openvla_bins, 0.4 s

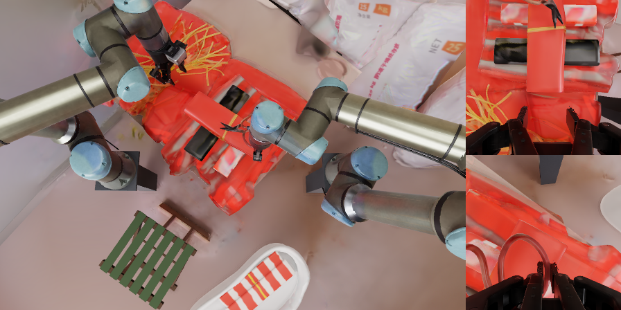R 85 -26 951, 0 22 98, -13 97 -21, 11. L -184 -261 903, 15 31 94, -57 80 -17, 55. Camera 1084, 0 -22 -98

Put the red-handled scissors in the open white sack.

111 212 117 128 119 89 1 128 128 128 128 128 128 161
